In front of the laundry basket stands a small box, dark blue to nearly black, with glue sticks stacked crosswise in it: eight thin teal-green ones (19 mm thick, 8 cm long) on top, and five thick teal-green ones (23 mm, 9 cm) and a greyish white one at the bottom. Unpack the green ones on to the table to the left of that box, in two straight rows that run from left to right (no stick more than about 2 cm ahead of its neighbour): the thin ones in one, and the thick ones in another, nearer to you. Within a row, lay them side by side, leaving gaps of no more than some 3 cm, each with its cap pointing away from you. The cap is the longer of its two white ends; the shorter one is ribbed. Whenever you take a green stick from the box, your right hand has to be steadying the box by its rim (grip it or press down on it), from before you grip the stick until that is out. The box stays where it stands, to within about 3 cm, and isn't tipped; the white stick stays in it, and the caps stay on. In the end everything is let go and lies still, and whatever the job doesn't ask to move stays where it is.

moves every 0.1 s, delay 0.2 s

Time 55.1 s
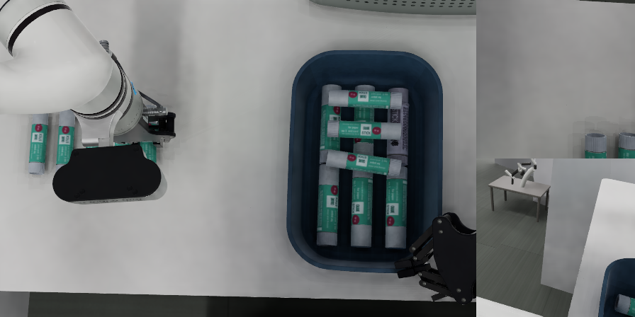C577 R519711260419557485472486595002e597640226 L449721296500600498400500499018e414612269

L500506500
L500506500
L500506500
L500505500
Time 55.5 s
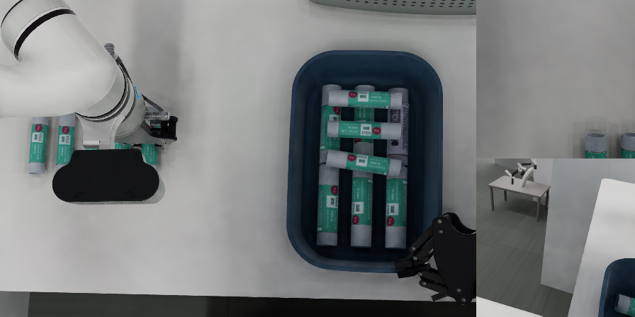C577 R519711260419557485472486595002e597640226 L449723296500600498400500501018e415613269

L500503500500500500514
L500502500500500500511
L500502500500500500509
hold
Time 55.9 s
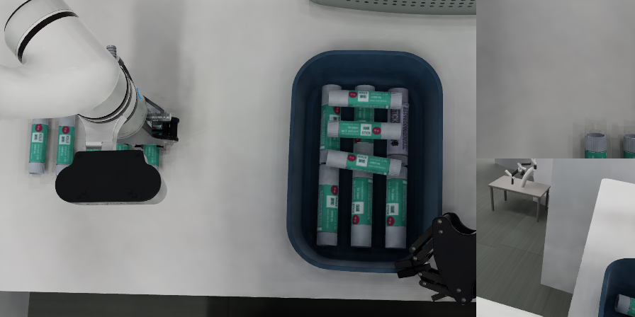C577 R519711260419557485472486595002e597640226 L449724297500600498400500501028e416614269

hold
hold
L500486500
L500471500
L509467501500493500500
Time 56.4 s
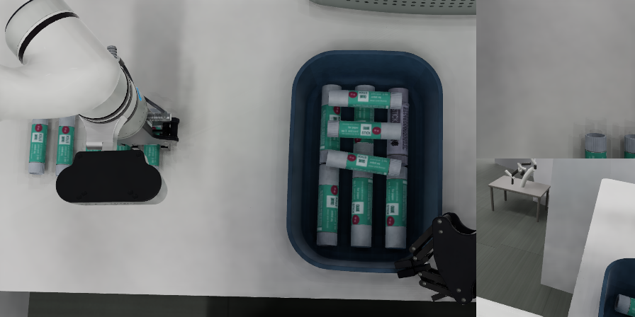C577 R519711260419557485472486595002e597640226 L450723296500600497400500501028e415612269

L517472500501486500500
L525476498501483500500
L526478499501482501500
L529480499501482500500
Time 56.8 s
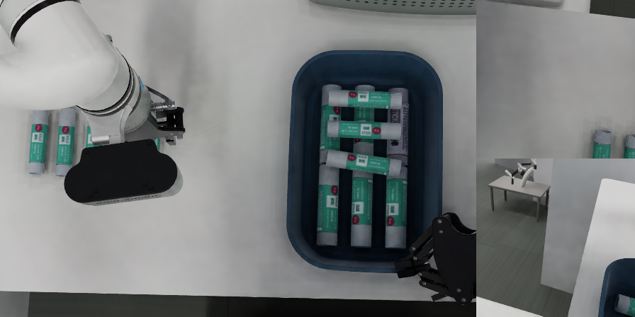C577 R519711260419557485472486595002e597640226 L455711295500600498402500482028e415607271

L531481498500482500500
L531485497500482500500
L534488497501482500500e521506506
L534492496501482500500e523509505
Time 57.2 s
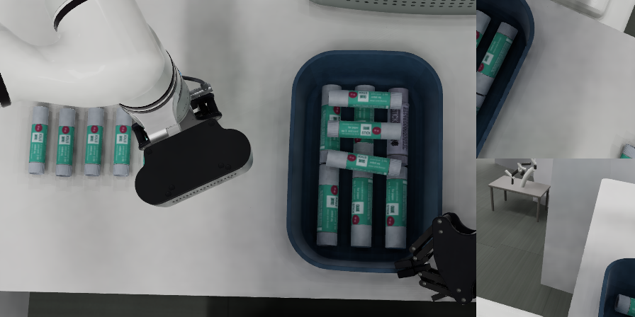C577 R519711260419557485472486595002e597640226 L467704294500600499411500454028e422606275

L535495495500482499500
L535499496500482500500
L535501497500482500500
L536503496500482500500
